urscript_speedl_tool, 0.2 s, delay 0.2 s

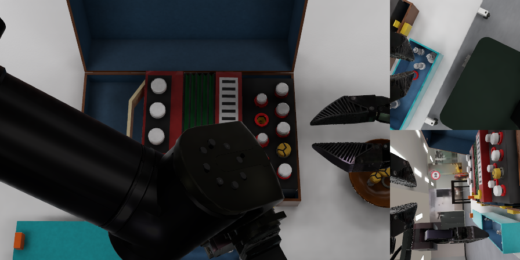R 142 648 244, -99 15 2, -3 -5 -100, 26. L 39 788 142, 1 100 0, -90 1 -44, 18. Camera 861, -1 93 36, 100 1 0

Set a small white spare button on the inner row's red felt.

speedl(in_tool([-0.004, 0.025, -0.018, 0.00, -0.30, -0.08]), a=5) # right
rq_move(185) # right
speedl(in_tool([0.003, 0.001, 0.001, 0.01, 0.00, 0.79]), a=5) # left
rq_move(209) # left
